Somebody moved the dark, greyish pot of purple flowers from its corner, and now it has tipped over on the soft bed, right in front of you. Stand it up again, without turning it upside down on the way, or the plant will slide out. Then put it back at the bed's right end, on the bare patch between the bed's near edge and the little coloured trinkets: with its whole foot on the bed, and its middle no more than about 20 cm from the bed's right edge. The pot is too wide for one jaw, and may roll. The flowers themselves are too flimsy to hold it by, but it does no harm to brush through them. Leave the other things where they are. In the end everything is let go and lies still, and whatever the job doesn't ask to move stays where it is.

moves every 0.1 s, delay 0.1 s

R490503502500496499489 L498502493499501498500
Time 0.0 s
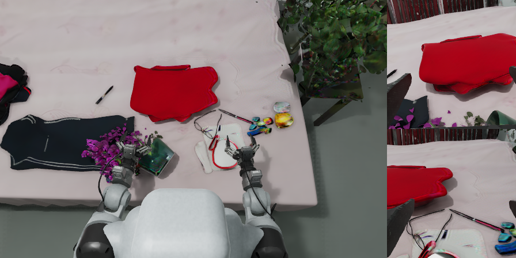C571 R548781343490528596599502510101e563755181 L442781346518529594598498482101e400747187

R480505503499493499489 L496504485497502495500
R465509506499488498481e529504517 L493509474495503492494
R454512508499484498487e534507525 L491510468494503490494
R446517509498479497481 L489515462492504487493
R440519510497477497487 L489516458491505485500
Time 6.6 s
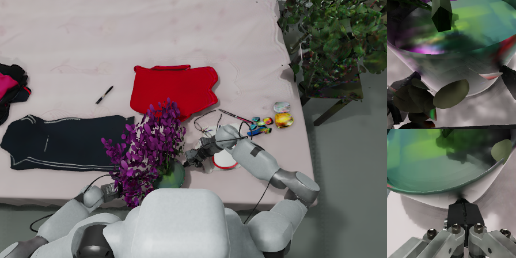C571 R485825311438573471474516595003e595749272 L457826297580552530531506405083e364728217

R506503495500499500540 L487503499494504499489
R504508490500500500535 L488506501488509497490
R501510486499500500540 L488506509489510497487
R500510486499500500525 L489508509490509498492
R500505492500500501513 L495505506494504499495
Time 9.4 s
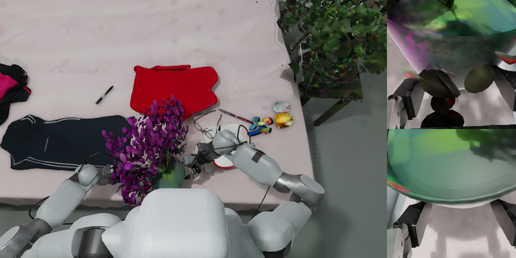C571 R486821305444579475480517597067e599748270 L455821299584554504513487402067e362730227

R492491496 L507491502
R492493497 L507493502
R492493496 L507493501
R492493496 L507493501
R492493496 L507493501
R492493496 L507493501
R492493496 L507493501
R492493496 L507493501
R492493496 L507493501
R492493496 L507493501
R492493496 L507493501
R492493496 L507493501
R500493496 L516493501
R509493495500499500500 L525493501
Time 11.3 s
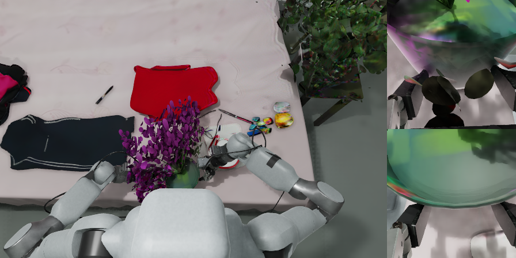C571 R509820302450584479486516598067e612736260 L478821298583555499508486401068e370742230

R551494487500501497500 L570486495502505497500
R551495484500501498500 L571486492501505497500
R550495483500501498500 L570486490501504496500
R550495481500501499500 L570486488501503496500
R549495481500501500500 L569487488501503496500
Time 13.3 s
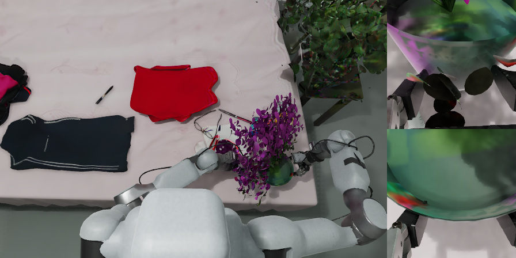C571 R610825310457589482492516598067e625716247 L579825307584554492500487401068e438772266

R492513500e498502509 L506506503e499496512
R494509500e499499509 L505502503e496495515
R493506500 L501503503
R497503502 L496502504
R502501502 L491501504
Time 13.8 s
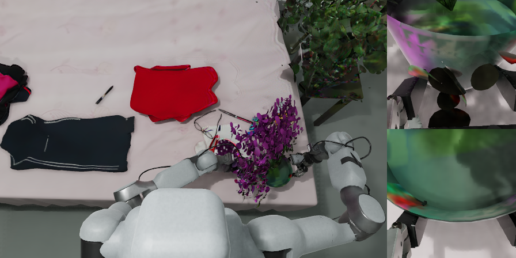C571 R611829309456588482491516598067e624717250 L580828307585552493499487401068e436771269

R510499503 L485499503e482497507
R518497503 L481497501e477496508
R514498502e500495507 L487498500
R506499502e501494505 L496498500
R502500500
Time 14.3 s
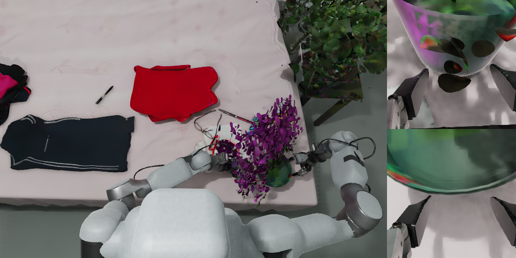C571 R615829310455587482491516598067e624718252 L574828308585552493500487401067e430770271

hold
hold
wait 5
R505491500501499498500 L488493499500499499500
R511483501503499496500 L476486498500498498500
R512468503506498492500 L458477498500496497500
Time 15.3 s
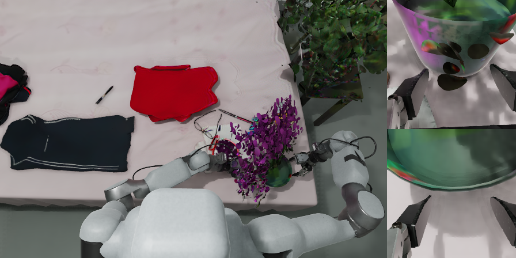C571 R617826310458589483491514599067e626712249 L569825308586551495501488401067e423769268

R509458502508497489500 L448469498501495495500
R489455499511495487500 L442466499502495495500
R472457495512493486500 L442465499501495494500
R451467489510492487500 L442466501501494494500
R441477487509493488500 L441469502501494495500
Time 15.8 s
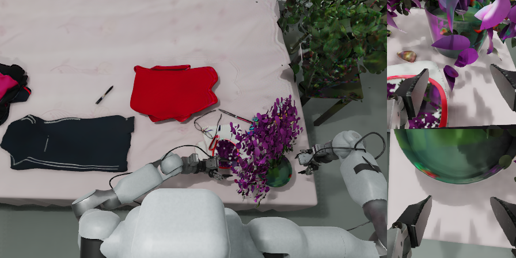C571 R615805311483599499489499599067e630692234 L540810309590543504510489401067e397763256

R436487485509493489500 L441470503502495495500
R437493483509493489500 L439472506502495495500
R437501482508493489500 L438475507501495495500
R437507482508494489500 L438476508501494496500
R440518482509494489500 L446480507501495497500
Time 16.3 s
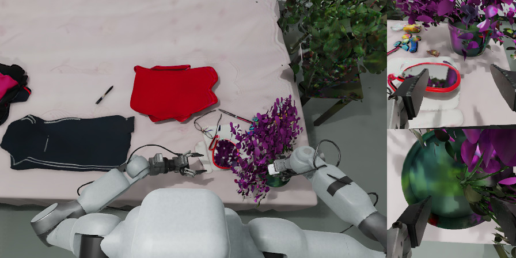C571 R588803306508598516479486597067e629689230 L509795313593534514519489402067e375748245

R443526482509494488500 L454484506501497497500
R458540482508495488500 L467490505500498498500
R470549484508495489500 L476495504500498499500
R497554488509500487500e466600446 L488498501
R508559482507503489500e466577446 L495501500
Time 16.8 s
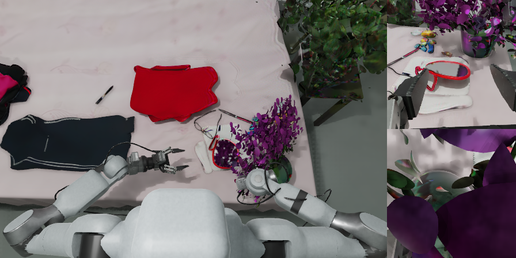C571 R570817306524590536464474590067e625716233 L494789316594530518522490403067e365736240

R515547482503503492500e474544458
R512531487500501495500
R508511501
R502505498
hold
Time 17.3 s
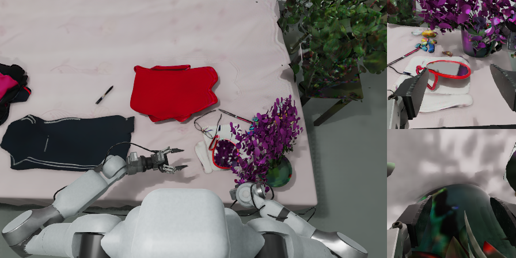C571 R575831302533586539463474589067e617733221 L494789316594530518522490403067e365736239

hold
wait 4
R506500502
R512500504
R518499505e499496487
R517499505e496500482
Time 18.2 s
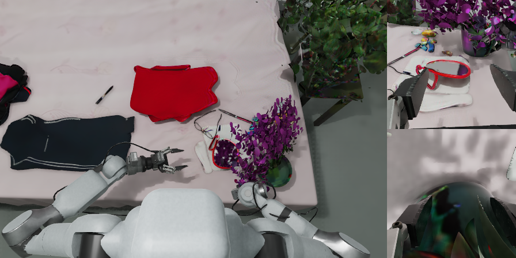C571 R578831303532586539463474589067e618731219 L493789316594530518522489403067e365736239

R521500504
R528500506
R536499508e503489487
R540498510e501490484
R542498510
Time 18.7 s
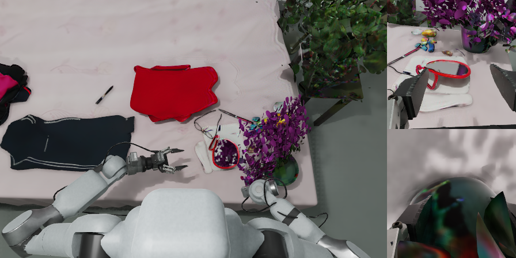C571 R590831305531587538463474589067e619727214 L493789316594530518522489403067e365736239

R543499510
R537499509
R533499507e501493494
R524499505e499498493
R518499504
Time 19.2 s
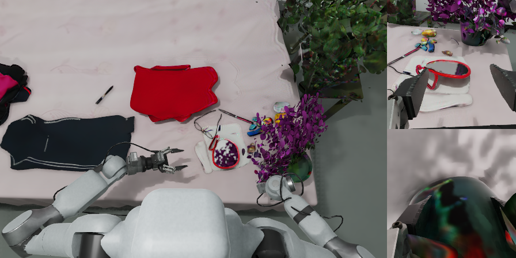C571 R605831309532587538463474589067e620722211 L493789316594530518522489403067e365736239

R510499502
R506499501
R503499501
R503499501
R503499501
R503499501
R503499501
R502499501
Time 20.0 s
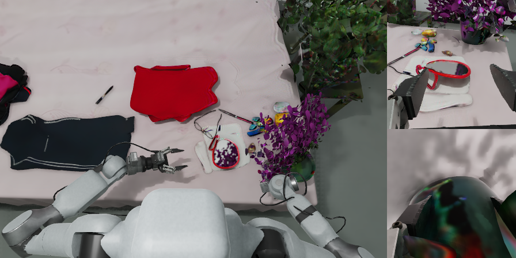C571 R607831309532587538463474589067e620722211 L493789316594530518522489403067e365736239

hold
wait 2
R490496497
R480493494
R459484493505499502500
R445476494510499503500
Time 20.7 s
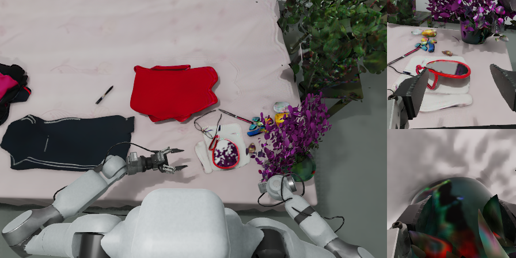C571 R602827309534584541464471589067e618723208 L493789316594530518522489403067e365736239

R439470497514499504500e478519467
R441466502517499504500e470525460
R447463507516500504500
R450461512515499504500
R457464515510499503500e470531484
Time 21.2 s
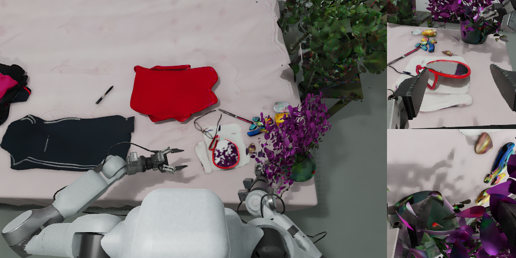C571 R577809312532570564464446576067e609732198 L493789316594530518522489403067e365736239

R463469514506499503500e464537486
R475475513504501503500
R482482510
R489491506e483515496
R493496503e486509492
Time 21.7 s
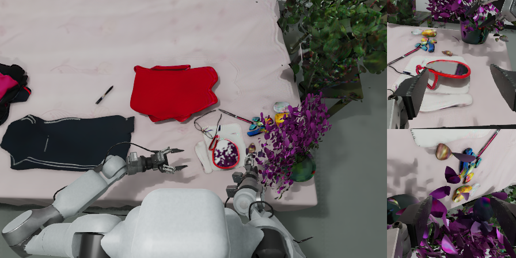C571 R567798318531567568465442573067e599743195 L493789316594530518522489403067e365736239

R497500499
R498499500
R497499500
R497499499
R498500499
hold
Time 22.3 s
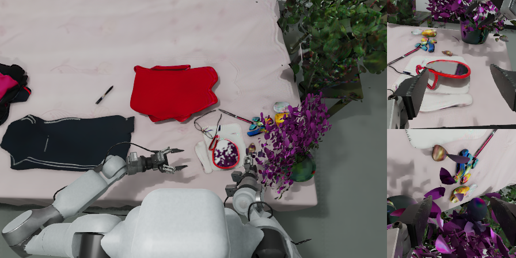C571 R566798318530567568465441573067e596745194 L493789316594530518522489403067e365736239

hold
hold
hold
hold
hold
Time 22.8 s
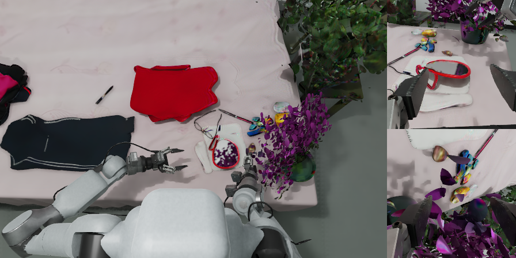C571 R566798318530567568465441573067e596744193 L493789316594530518522489403067e365736239

hold
hold
hold
hold
hold
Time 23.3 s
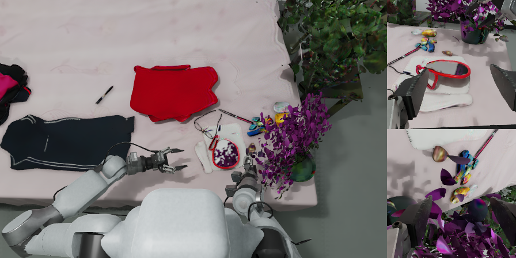C571 R566798318530567568465441573067e596744193 L493789316594530518522489403067e365736239

hold
hold
hold
hold
hold
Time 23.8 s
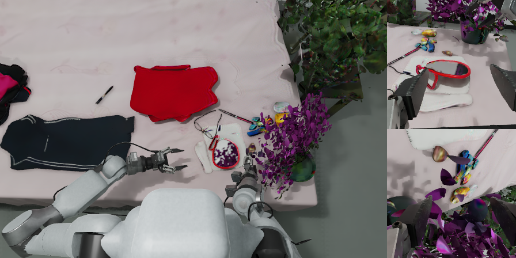C571 R566798318530567568465441573067e596744193 L493789316594530518522489403067e365736239

done
